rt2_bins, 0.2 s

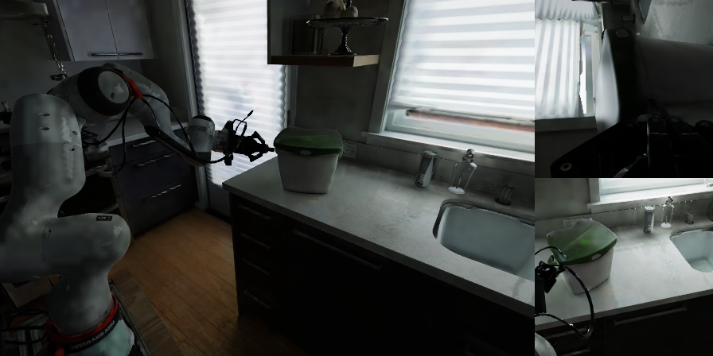R 721 147 188, 71 -69 -16, -12 11 -99, 0. Camera 27 -575 548, 61 66 -44, 73 -68 -1

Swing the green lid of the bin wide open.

0 128 128 129 128 128 128 255
